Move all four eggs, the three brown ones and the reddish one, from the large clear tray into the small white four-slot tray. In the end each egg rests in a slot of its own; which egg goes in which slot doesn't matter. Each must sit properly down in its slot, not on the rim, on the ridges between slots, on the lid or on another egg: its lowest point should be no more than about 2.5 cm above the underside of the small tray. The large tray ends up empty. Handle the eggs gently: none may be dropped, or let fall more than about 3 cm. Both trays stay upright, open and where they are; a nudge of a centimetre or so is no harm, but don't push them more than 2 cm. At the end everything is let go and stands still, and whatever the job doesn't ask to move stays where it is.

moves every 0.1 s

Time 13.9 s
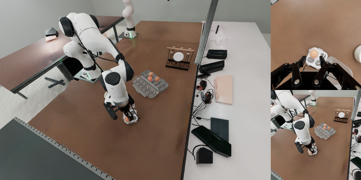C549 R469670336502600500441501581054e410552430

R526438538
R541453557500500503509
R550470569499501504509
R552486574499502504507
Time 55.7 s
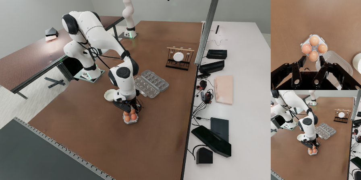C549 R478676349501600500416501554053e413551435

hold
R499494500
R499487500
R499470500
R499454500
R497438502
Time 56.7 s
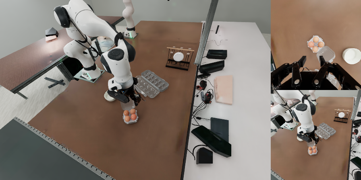C549 R479650350505600501415504553053e405542439

R495489497499501506500
R495499496499501506500
R495502496499502506500
R496502495499502506500
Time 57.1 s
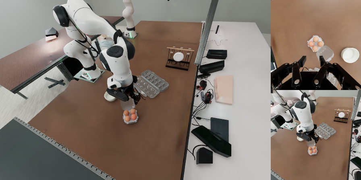C549 R478648351504600501415503552053e404541440

R495502495499502506500
R498501494499502505500
R501501495499502503500
R502501495
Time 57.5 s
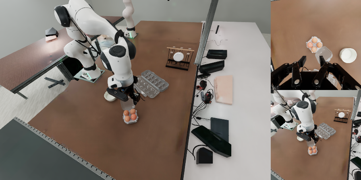C549 R477649350500600500415500553053e405542440

R501501496
R500501498
hold
hold
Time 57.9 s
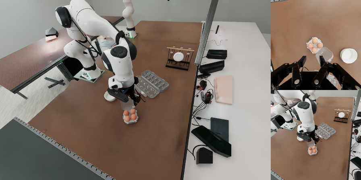C549 R478649349500600500416500554053e406543439

hold
hold
R500499501
R500499501
R500499501
R500499502
R500499501
R500499501
R500499501
R500499501
R500499501
R500499501
R500499501
R500499502
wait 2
R499500502
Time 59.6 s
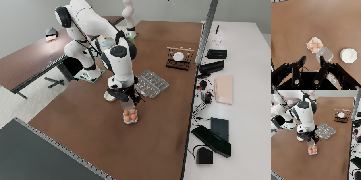C549 R478649349500600500416500554053e406542439

done
